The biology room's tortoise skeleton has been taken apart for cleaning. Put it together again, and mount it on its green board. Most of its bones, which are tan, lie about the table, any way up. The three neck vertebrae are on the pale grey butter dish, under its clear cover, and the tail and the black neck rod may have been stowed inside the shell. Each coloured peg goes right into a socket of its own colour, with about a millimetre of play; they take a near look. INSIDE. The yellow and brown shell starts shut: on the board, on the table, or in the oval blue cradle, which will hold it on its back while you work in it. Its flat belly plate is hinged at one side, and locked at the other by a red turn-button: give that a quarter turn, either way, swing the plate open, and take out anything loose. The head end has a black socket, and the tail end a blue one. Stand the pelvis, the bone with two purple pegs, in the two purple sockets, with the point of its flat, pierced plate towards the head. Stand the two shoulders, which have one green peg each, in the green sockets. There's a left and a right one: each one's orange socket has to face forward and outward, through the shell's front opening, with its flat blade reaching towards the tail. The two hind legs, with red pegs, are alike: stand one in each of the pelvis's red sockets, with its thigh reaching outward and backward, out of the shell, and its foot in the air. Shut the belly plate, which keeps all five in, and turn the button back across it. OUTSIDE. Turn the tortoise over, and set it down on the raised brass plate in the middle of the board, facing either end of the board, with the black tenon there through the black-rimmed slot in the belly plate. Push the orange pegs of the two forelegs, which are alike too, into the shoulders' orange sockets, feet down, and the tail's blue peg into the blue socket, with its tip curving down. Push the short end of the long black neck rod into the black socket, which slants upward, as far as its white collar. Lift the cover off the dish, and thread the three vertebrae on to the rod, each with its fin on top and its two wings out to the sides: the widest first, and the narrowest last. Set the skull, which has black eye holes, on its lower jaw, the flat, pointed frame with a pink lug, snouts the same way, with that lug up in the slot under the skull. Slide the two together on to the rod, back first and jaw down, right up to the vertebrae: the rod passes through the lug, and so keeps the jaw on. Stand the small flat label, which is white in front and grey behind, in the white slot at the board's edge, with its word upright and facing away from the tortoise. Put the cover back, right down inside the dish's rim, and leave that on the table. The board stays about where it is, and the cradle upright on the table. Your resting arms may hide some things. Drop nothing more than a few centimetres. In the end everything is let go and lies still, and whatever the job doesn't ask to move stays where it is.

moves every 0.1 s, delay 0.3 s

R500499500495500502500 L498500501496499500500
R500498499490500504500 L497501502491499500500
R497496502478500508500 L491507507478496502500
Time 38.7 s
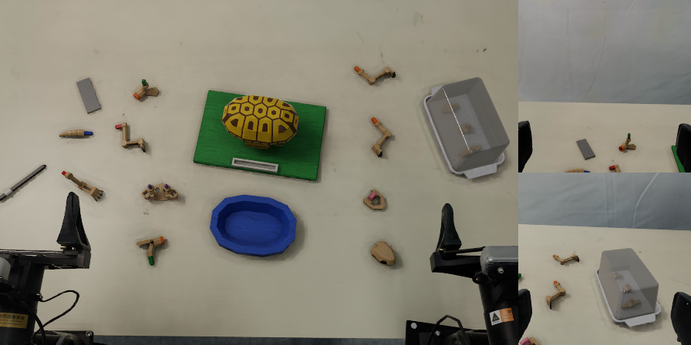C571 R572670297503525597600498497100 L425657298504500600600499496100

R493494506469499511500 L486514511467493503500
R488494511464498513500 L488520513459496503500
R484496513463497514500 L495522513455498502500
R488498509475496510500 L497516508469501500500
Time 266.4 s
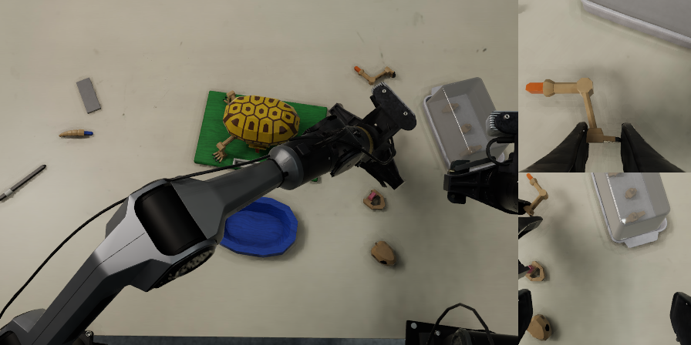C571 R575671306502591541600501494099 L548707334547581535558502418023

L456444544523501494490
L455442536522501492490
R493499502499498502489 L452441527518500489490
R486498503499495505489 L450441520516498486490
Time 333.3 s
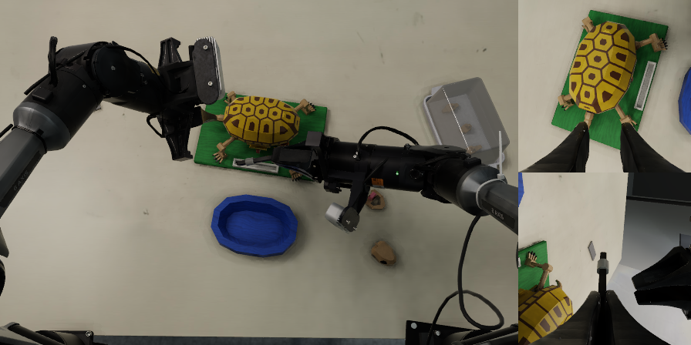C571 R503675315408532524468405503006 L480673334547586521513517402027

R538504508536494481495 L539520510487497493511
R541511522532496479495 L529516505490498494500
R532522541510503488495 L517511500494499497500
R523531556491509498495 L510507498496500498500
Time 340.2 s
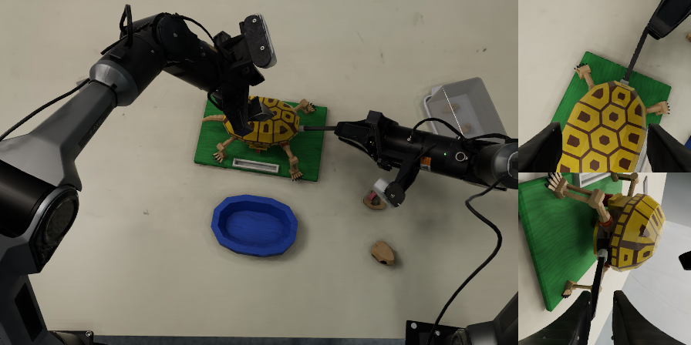C571 R528695336418541541459409508017 L499682343556582508521495402059

R509499512498506497512
R523496527496515494507
R535494541495523491500
R549487552494532492518
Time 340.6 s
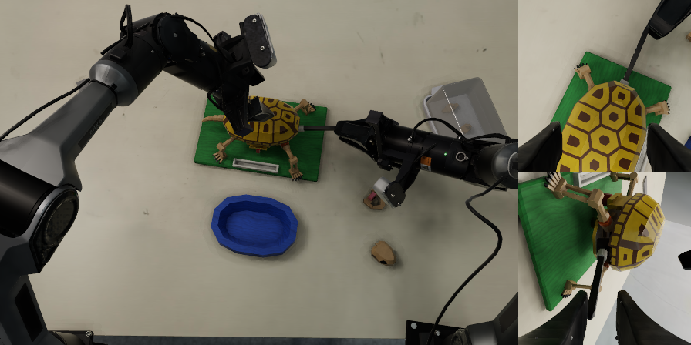C571 R528695336418540541459409508022 L499682343556582508521495402059

R557481557494538494517
R564477555495542498509
R567475552496544501500
R570478545496545505514
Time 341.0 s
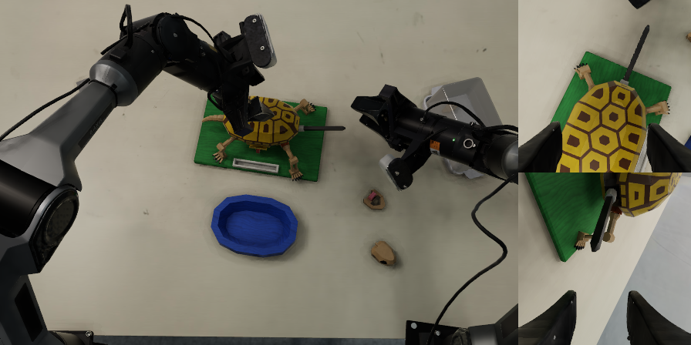C571 R539693347434550556456414524041 L499682343556582508521495402059

R572480539495547508514
R572485528494547512507
R571488520493547514500
R574494506488543507500
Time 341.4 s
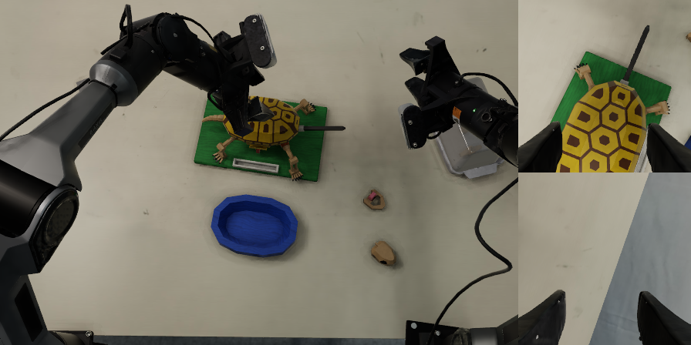C571 R559687362465553577473415546055 L499682343556582508521495402059

R577498495483540499500
R573500482480537498513
R566500473479536500513
R542503469482535512507
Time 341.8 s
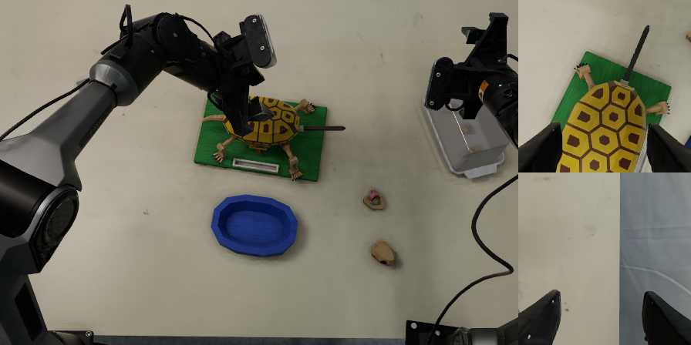C571 R582684367500560580509420559059 L499682343556582508521495402059

R521504470486535522500
R501507471488534529500
R490509473489533533500
R479510473489532535513
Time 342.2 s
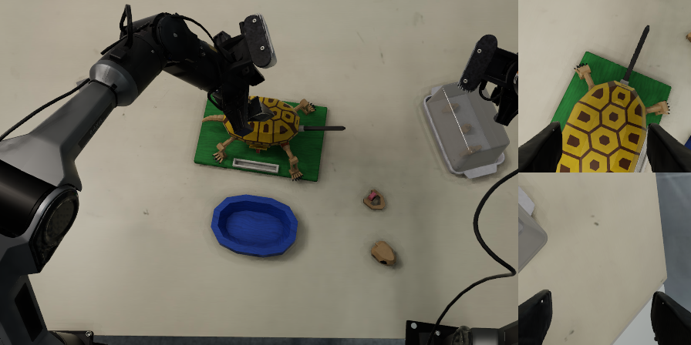C571 R601685359526576560537435566071 L499682343556582508521495402059

R473511473488531536513
R469510475488528534522
R468509477488525532516
R474506484491518524508
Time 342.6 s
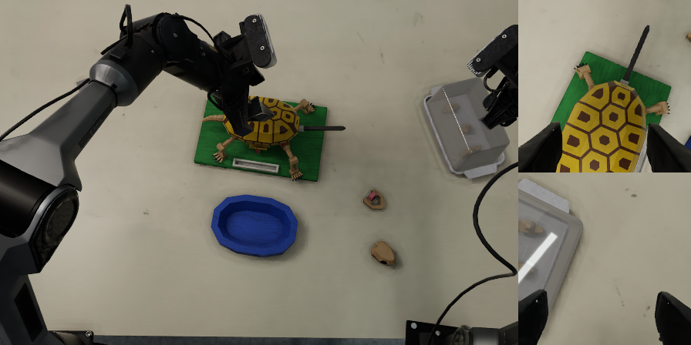C571 R598689349517590541577462551080 L499682343556582508521495402059

R480504489493512517500
R488502496496506510500
R493501499497503505500
R496500500498501503500
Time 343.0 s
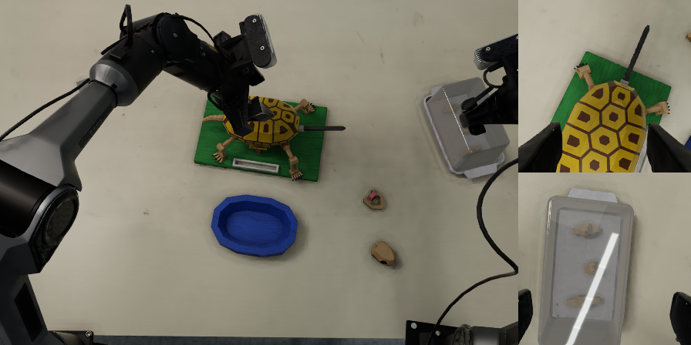C571 R590691342498596528595494530099 L499682343556582508521495402059

R497500501
R497501501
R497501501
R498501501
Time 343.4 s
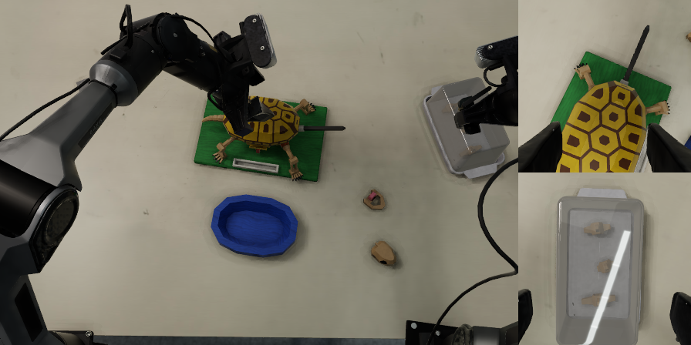C571 R588692341494596527597499525099 L499682343556582508521495402059

hold
hold
hold
hold
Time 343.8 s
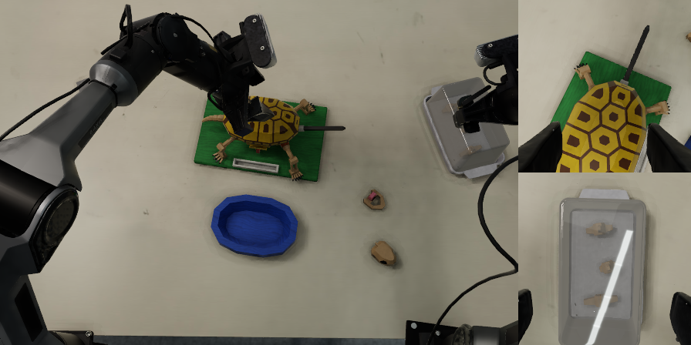C571 R587692341493596526597500525099 L499682343556582508521495402059

hold
R499507502
R498514504
R497524508
R496531510
R496530508
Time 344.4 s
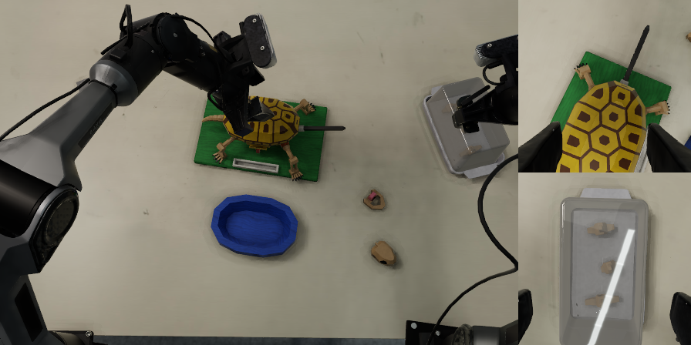C571 R587692341492596525597501525099 L499682343556582508521495402059

R496526507
R497516504
R498508502
R498504500500500499469
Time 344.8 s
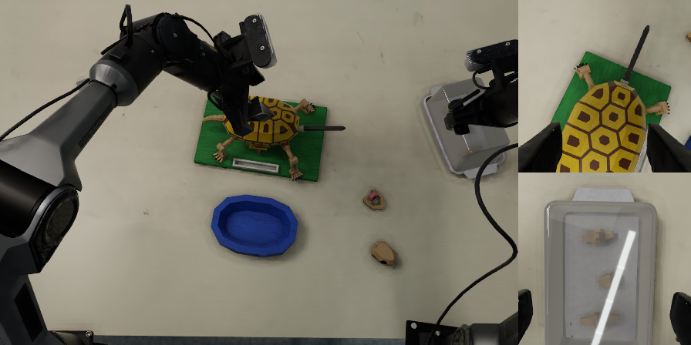C571 R587701344492597525597501524099 L499682343556582508521495402059

R498502499500500499469
R498502499500500499482
R499502499500500499492
R499502499500500499492
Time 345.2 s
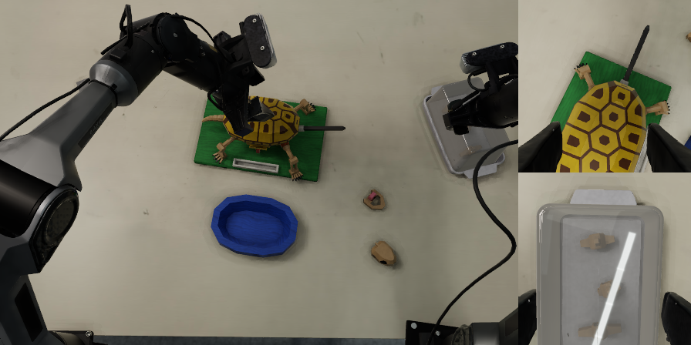C571 R587703345492596525597501524086 L499682343556582508521495402059

R499502499500500499492
R499502499
R499502499
R500502499
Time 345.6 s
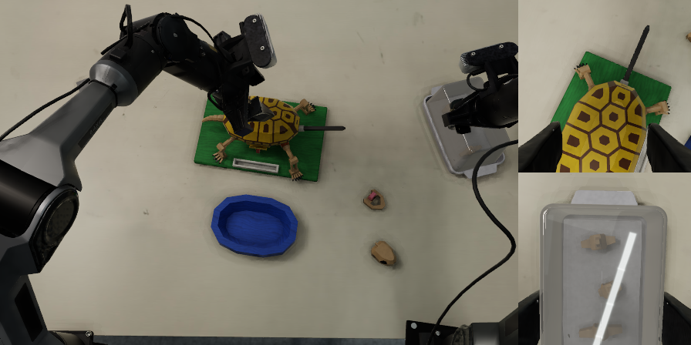C571 R586703345493596525597501524077 L499682343556582508521495402059

R500502499
hold
hold
hold
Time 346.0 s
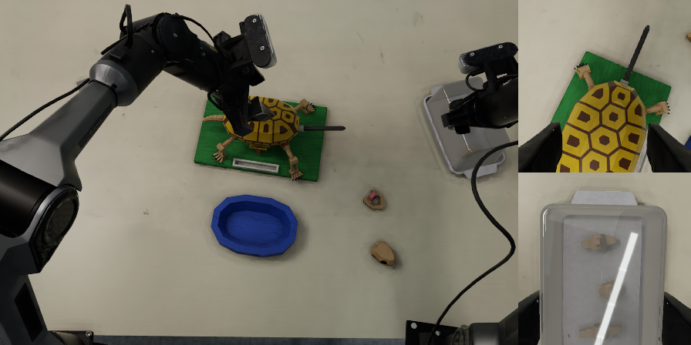C571 R586703345493596526597500524077 L499682343556582508521495402059

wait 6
R500493499
R500485499
R500471499
R500458499
R515456507
R530462514
R553476519
R568490519
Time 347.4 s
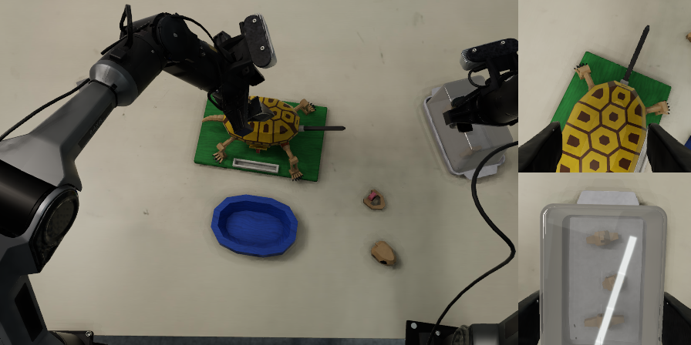C571 R586699344493597523597501525077 L499682343556582508521495402059

R576499514
R577501511
R567501506
R556500502502498500490
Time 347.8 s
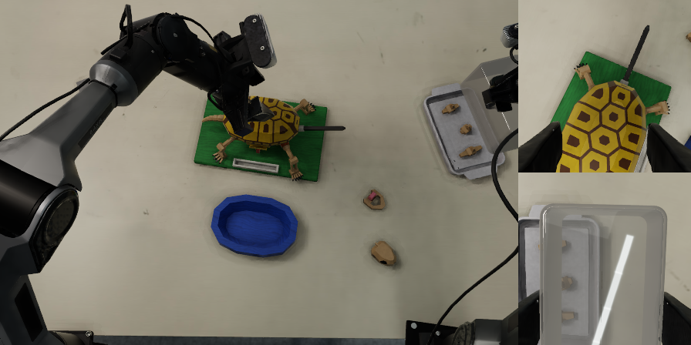C571 R602694350494597524597500524077 L499682343556582508521495402059

R535502500502497501490
R520503501502498501490
R509499502
R505494502
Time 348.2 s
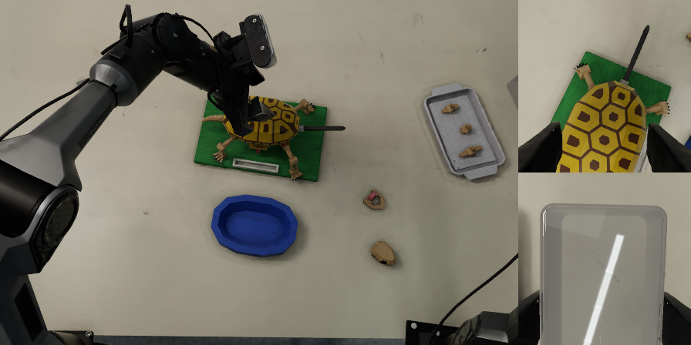C571 R623698351494597524597500524077 L499682343556582508521495402059

R505489503
R505488503503499500490
R505488503
R505488503
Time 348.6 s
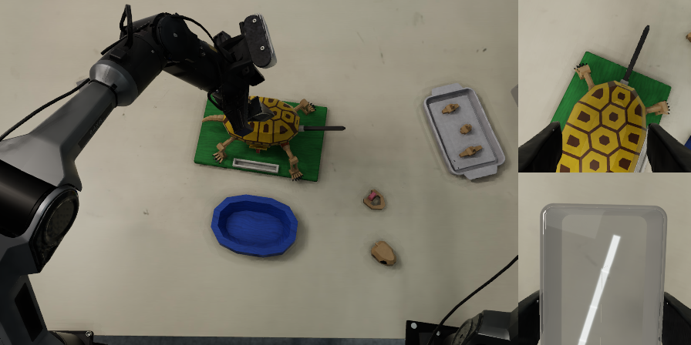C571 R626702351492597523597502525076 L499682343556582508521495402059

R503490502
R501493501
R499496500
R499497500
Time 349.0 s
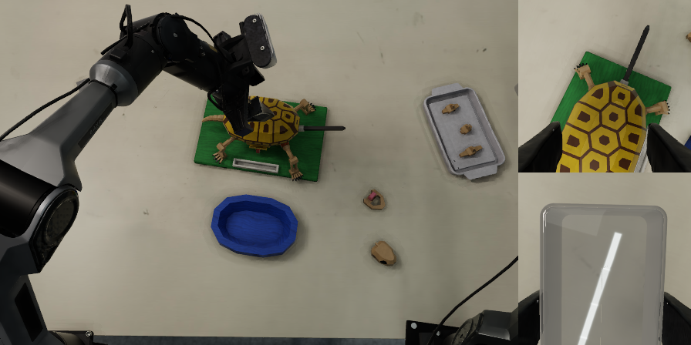C571 R627700352493596525597501525076 L499682343556582508521495402059

R500497500
R500497500
R501497500
R501498500
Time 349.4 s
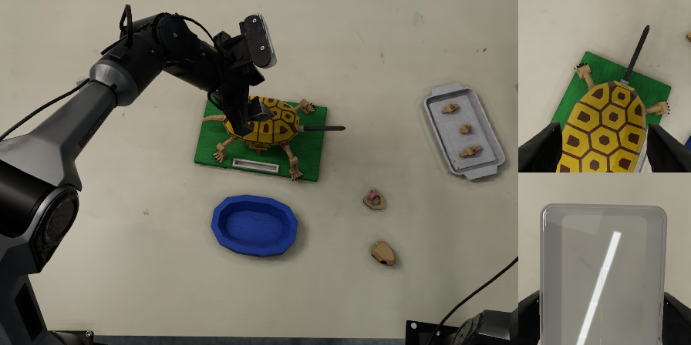C571 R627699352492596525597501526076 L499682343556582508521495402059

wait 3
R500506501
R500512501501501501490
R500518500
R500523500
R500520499
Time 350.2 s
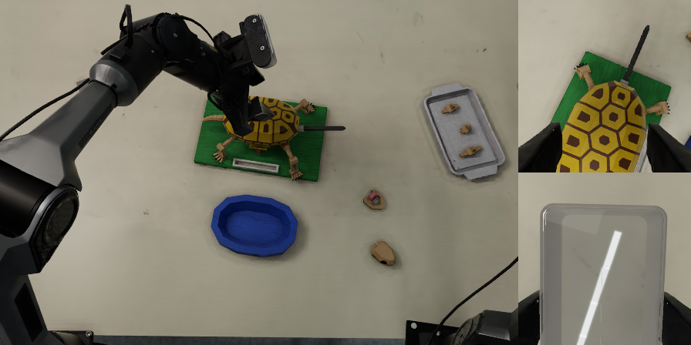C571 R627699352492596526597501526076 L499682343556582508521495402059

R500516499
R500512498
R500510498
R500510498
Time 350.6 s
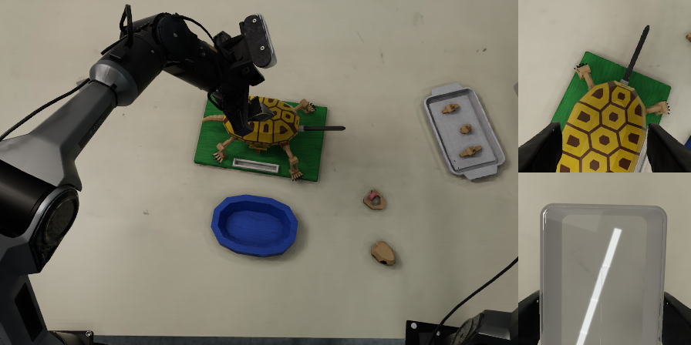C571 R627702352492596527597501525076 L499682343556582508521495402059

R499510498
R499509499
R499506499
R500503500
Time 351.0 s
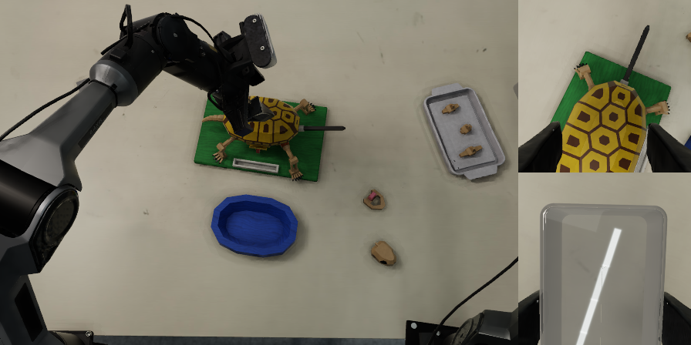C571 R627703352492596527597501525076 L499682343556582508521495402059

hold
hold
R500501500500500500524
R500501500500500500524
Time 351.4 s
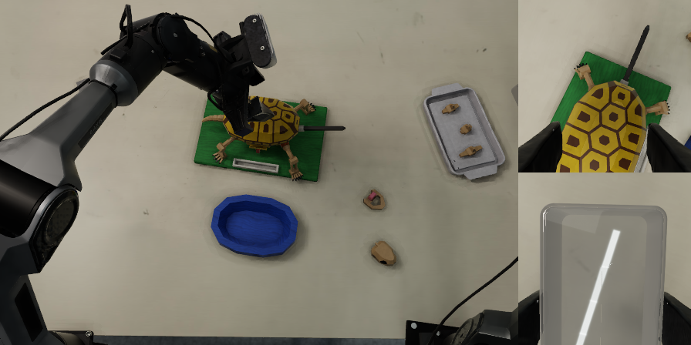C571 R627704352491596527597502525076 L499682343556582508521495402059

R499501500500500500516
hold
hold
hold
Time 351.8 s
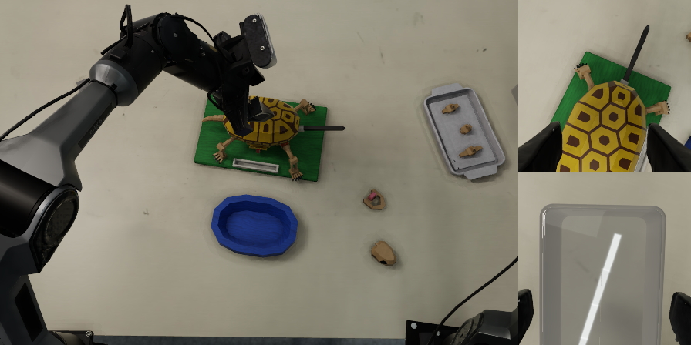C571 R627704352491596527597502525098 L499682343556582508521495402059

hold
R500490497
R501480494
R502474492
R503469491
R504475494
R504483497
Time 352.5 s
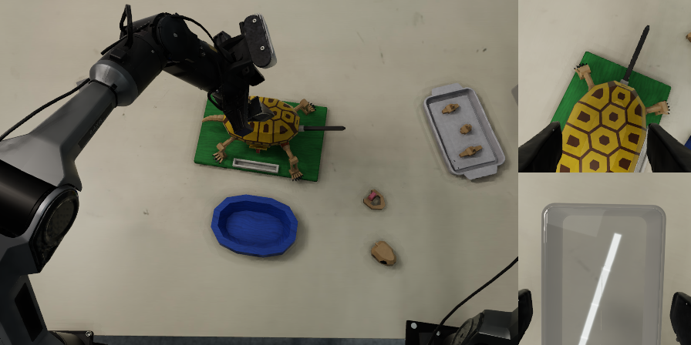C571 R627703351491596527597502525099 L499682343556582508521495402059

R503489498
R503491499
R503492499
R503492499
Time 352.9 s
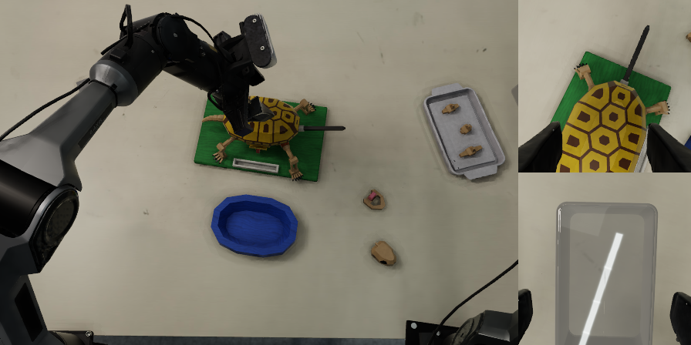C571 R627698350490596527597503525099 L499682343556582508521495402059

R503493499
R502495499
R501497499
R501499500
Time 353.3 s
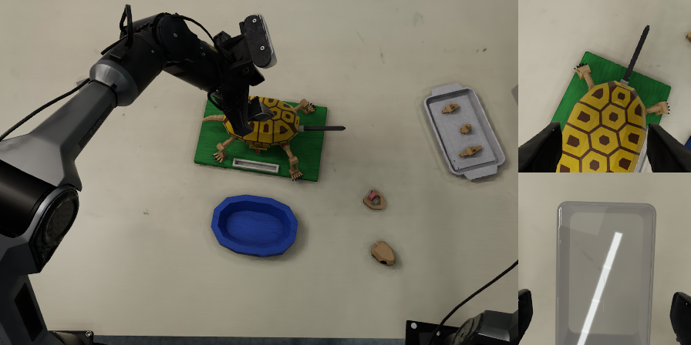C571 R627697350491596527597502526099 L499682343556582508521495402059

hold
hold
hold
hold
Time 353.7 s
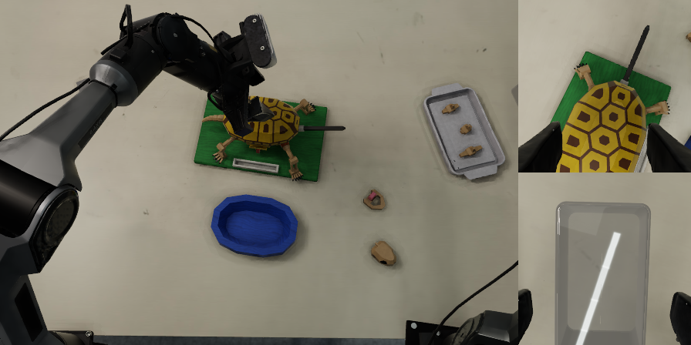C571 R628696350492596527597501525099 L499682343556582508521495402059

R493495499499499501491
R487489498499498501491
R464486494497493502495
R444485490496489503500
R431493484495486504500
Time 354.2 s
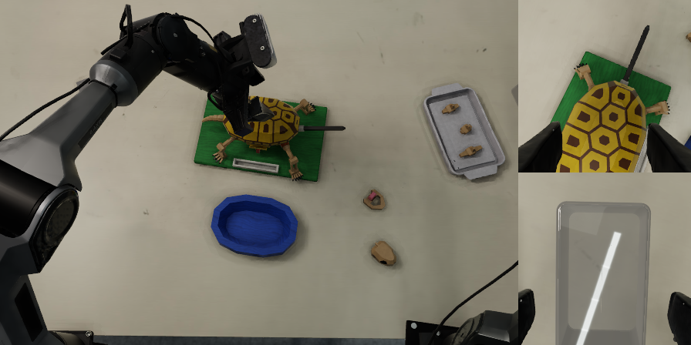C571 R628695349491596527597502525093 L499682343556582508521495402059

R430500480494486505500
R447504482495490504500
R463504486497493503500
R479503492498496502500
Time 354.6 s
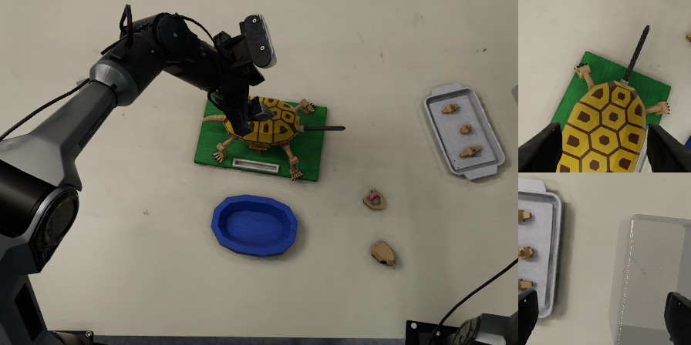C571 R612690346486597522594505535091 L499682343556582508521495402059

R488502496
R493502499
R494502499
R495502499
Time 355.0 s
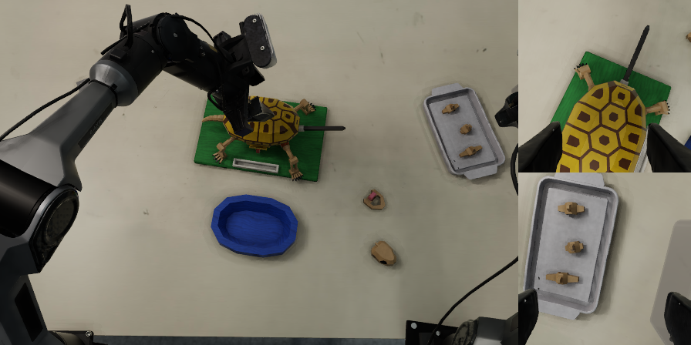C571 R602690342483597517591509541091 L499682343556582508521495402059

R494502499
R495502500
R497501500
hold
hold
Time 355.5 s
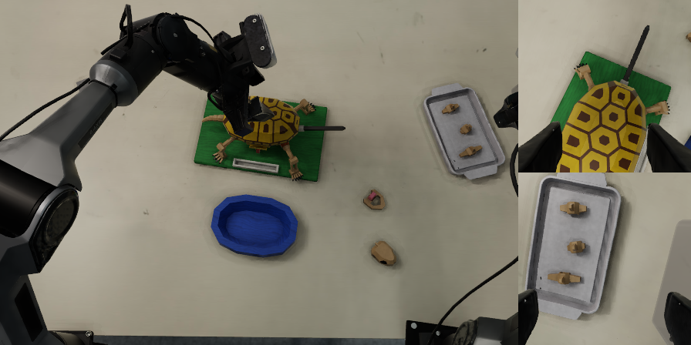C571 R601691341483597517591509541091 L499682343556582508521495402059

hold
hold
hold
R505501495500502497493 L493497500500498501500
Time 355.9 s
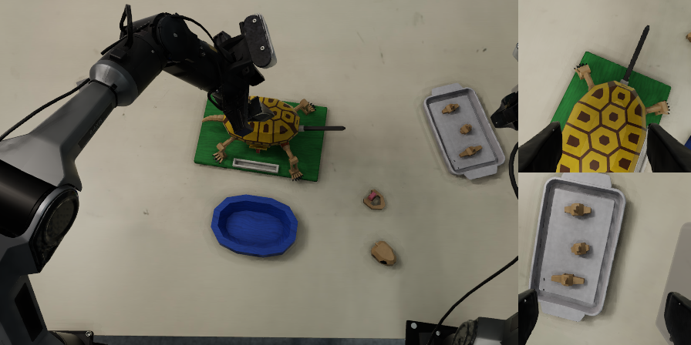C571 R600691341482597517590510542091 L499682343556582508521495402059

R511502490500505495493 L486495500499495502500
R526505476500511487500 L466489498497487503500
R542507465500516479500 L448482496496480505500
R559506457503520471485 L432478493496473506500
R569504455505521465485 L425478490496470507500
R570497466511518464492 L422481483495468507500
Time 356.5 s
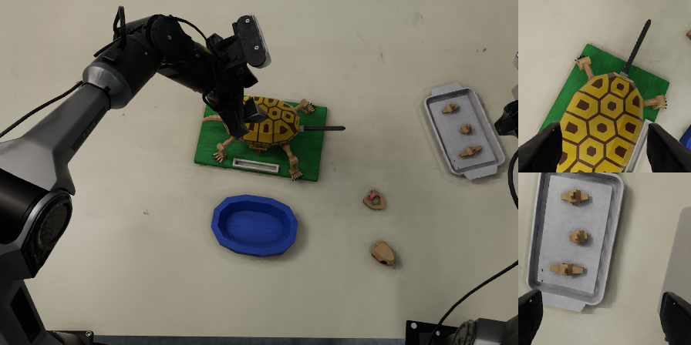C571 R602692336489598517593504538084 L494681342554583510528493404059

R567492478514513465500 L422483479495466507500
R552489495518505471500 L423487473496465507500
R538488506520499477500 L425489469497465506500
R507497514522491490500 L427493464497464506500
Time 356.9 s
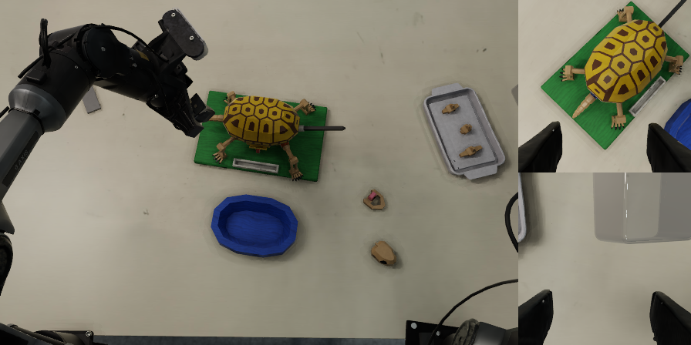C571 R622694322528594520593469518070 L471673338543588522558491419059

R482506517523486501500 L428496461498463505500
R454515517523480514500 L431500457499462505500
R437520515522478522500 L433502454500462505500
R426523512518476530488 L443504457501466504500
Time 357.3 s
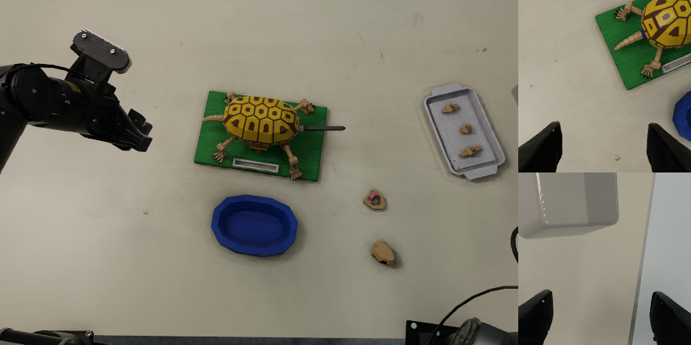C571 R632692322547580538583446511070 L448670327527591531585493448059

R422523510513476534488 L452505461501469504500
R431522506507480535494 L466505471501478503500
R439522501502482533500 L476504480501484502500
R458517498499488525500 L485502489501491502500
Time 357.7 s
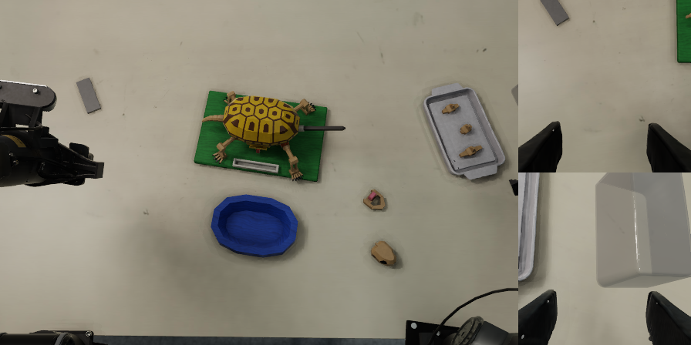C571 R612699327517575564590463521062 L429670313508592538599497485059

R471512497499492519500 L492501495501495501500
R485507498499496511500 L494500497
R493504499499498506500 L495500498
R498502500499499503500 L496500498
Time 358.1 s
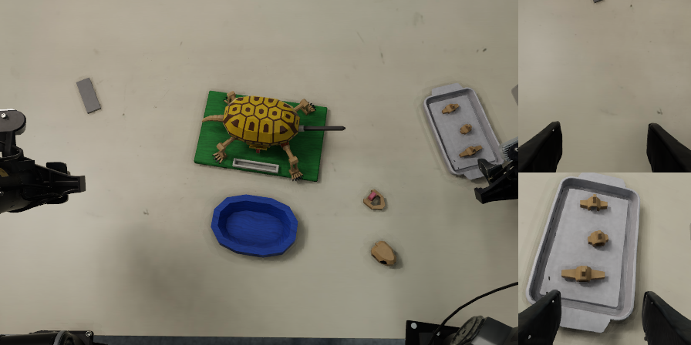C571 R594704327481572567593491537059 L422671307501592539600498502059

R499502500 L496500499
L497500499
L498500500
hold
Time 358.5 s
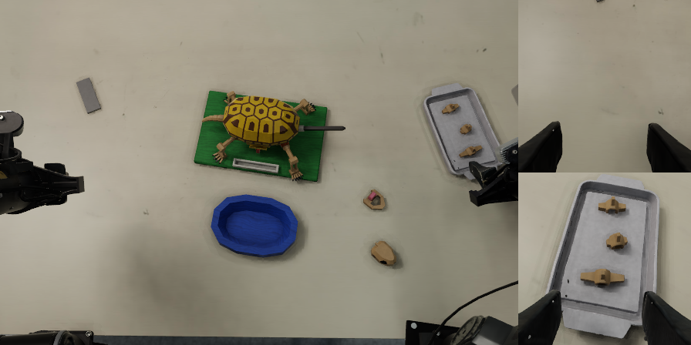C571 R591705327475571566592496539059 L422671307500592540600498503059

hold
hold
hold
hold
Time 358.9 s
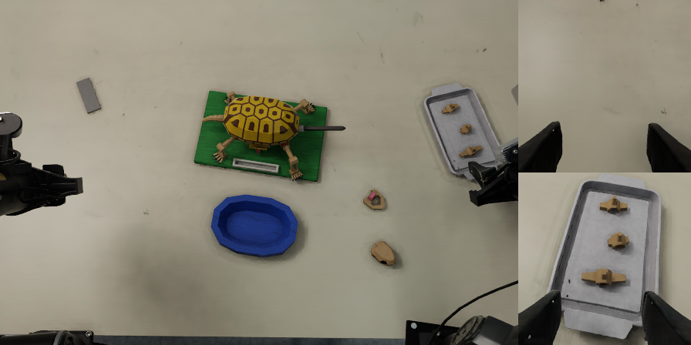C571 R591706327474571565592497539059 L421671306499592540600499503059

R499505505
R497511510500501501500
R494517517
R493521522
R494520520
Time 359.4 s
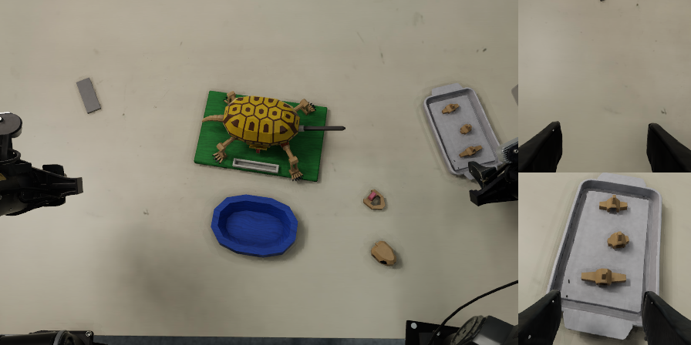C571 R591707327474571565592499539059 L421671306499592540600499504059

R496518517500501499500
R499511510
R500506505
R501502502
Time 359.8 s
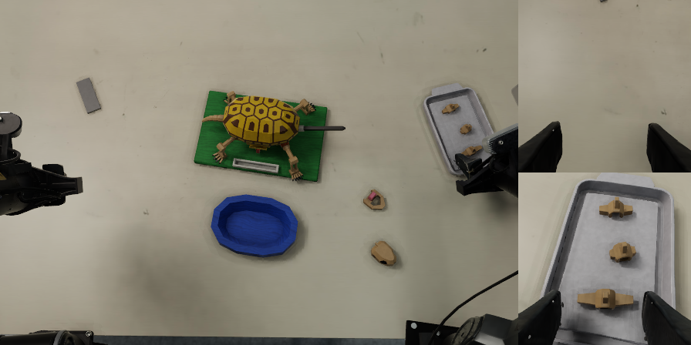C571 R588712333472570565592501538059 L421671306499592540600499504059

hold
R500501500500500498475
R500501500499500498475
R500502500499500499487
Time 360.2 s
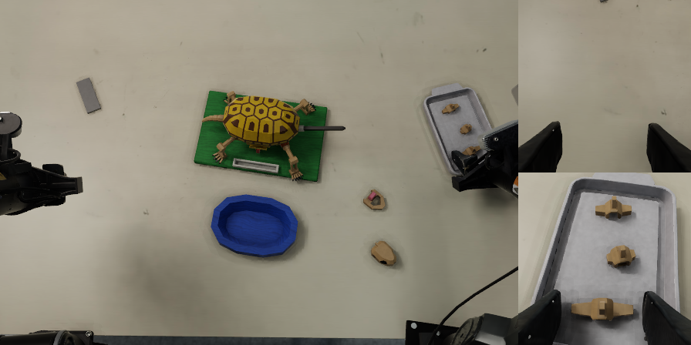C571 R588715335473570566593501537059 L421671307499592540600499504059

R500502499499500499494
R500501499499500499494
R500501498499500499493
R500501498499500499504
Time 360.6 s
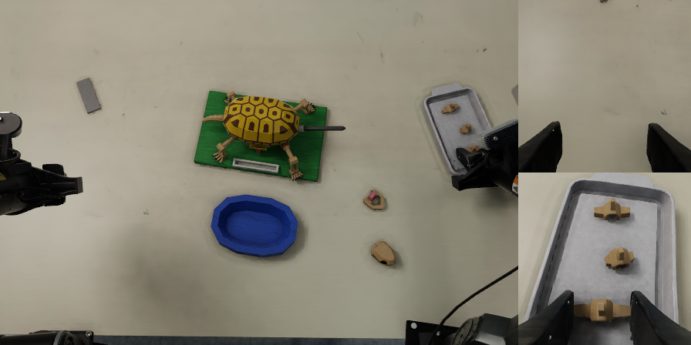C571 R588714336473570566593500537041 L421671307499592540600499504059

R500501498
R500501498499500500490
R500501498500500500504
hold
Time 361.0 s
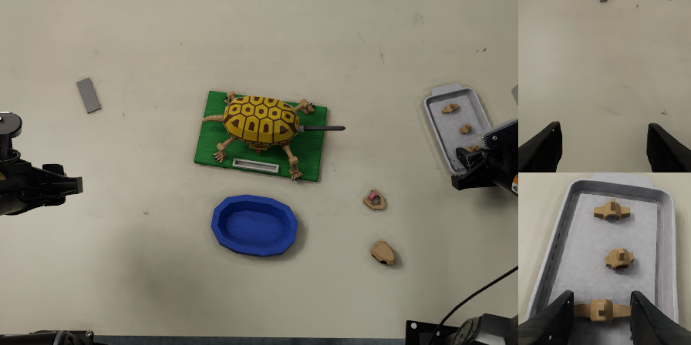C571 R588714336474570566593500537041 L421671307499592540600499504059

hold
hold
hold
hold
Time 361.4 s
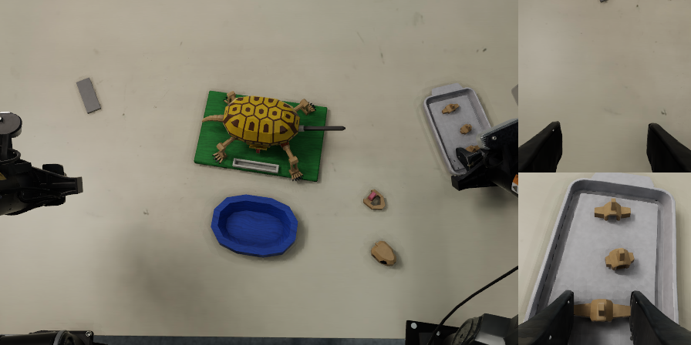C571 R588714336474571566593499538041 L421671307499592540600499504059

hold
R500493499 L505501505501500498500
R500485500 L511502510503500496500
R509477508502501494500 L528504522506499490500
R517471518505502488500 L545507531508498485500
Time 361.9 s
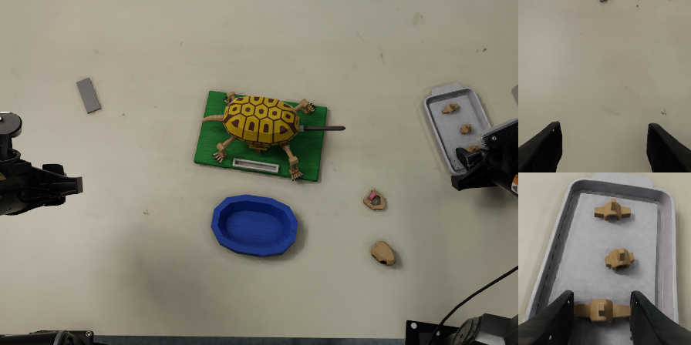C571 R588714336474570566593499538041 L421671307499592540600499504059

R533471532507503475500 L560509537509496479500
R545472542508504466500 L568510538509495475500
R544476540501502462500 L573511534507493472500
R536478535494502463500 L575508530507491471500
